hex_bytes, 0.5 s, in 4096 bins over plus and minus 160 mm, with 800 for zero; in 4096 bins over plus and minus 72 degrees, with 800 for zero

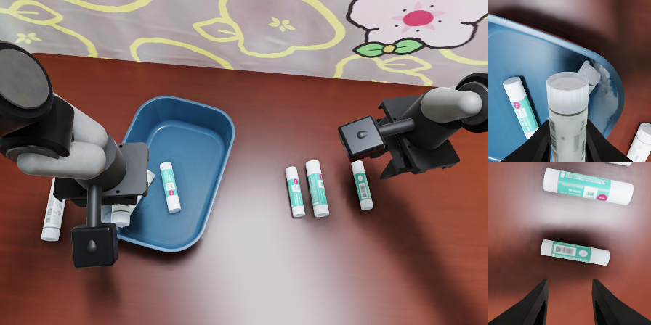R 223 495 228, -16 98 -7, -27 3 96, 32. L -143 506 178, 1 100 1, -100 1 -7, 23. Camera 601, 4 91 41, 100 -5 0

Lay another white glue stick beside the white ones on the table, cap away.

A3489A85F80D7BE528A3C7DD94A80C84E8037F4D3F
